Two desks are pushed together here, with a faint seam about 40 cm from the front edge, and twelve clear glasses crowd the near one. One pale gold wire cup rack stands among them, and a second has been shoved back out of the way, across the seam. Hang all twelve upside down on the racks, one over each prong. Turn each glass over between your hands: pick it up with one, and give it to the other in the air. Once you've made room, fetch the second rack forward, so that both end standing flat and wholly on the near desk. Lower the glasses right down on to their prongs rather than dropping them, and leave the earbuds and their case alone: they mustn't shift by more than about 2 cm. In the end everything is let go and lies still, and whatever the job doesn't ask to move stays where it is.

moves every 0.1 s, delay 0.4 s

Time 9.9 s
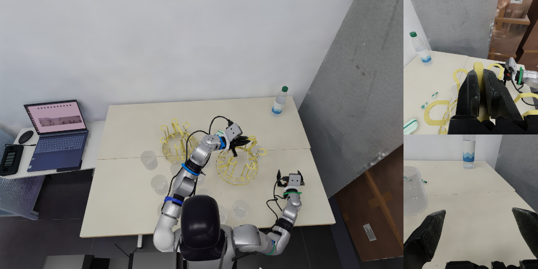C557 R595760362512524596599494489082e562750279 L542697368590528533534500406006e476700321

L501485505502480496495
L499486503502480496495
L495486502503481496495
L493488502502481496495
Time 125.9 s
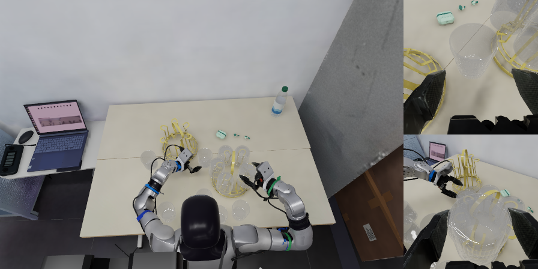C557 R535713343436539566572503569070e576720278 L485760376570553547558497418081e432732314

R500497501 L498501501
R500498501
R500498500
R499498500
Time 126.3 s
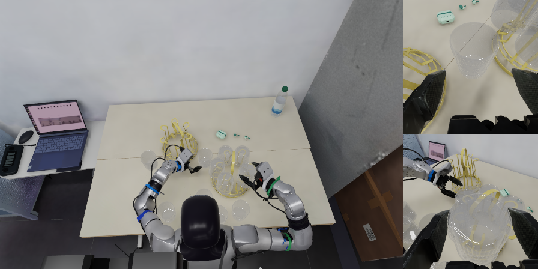C557 R535713343436539566573503569070e576720278 L484760376569554548558498418081e432732314

hold
hold
R500501498502500502490 L504503503
R501503497505500503490 L508506507
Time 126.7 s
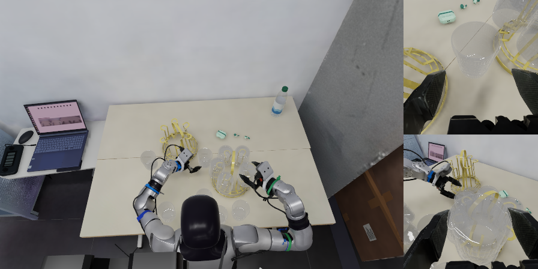C557 R535713343436538567573502569070e576721278 L484760376569554548558499418081e432733314

R501504496507499504490 L513510512
R501504496508499503490 L517509515
R500505498505499502490 L520512515
R499507499 L518514516
R498510500 L517514515
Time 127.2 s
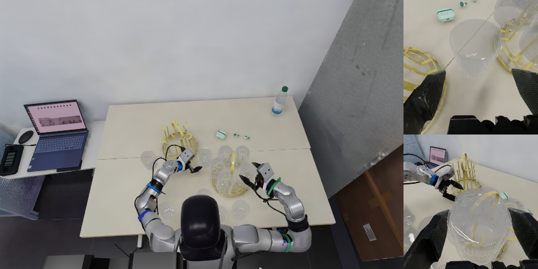C557 R535714342434532568573502569070e575724277 L486763378569554548558498419081e435733316

R499513499 L515513514
R498515502 L512509510
R497516504 L509506508
R496518504499500498490 L504502505
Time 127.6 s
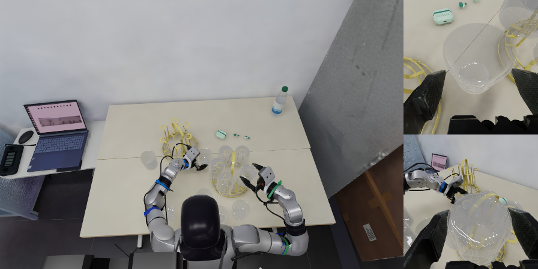C557 R536715342433527570572500569070e574729275 L494768383569554548558498419081e444734319

R495519502499499497490 L504500502
R495521501499499497490 L502498501501501500477
R496522500498499497490 L503497500501501500477
R496524500 L503497500501501500484
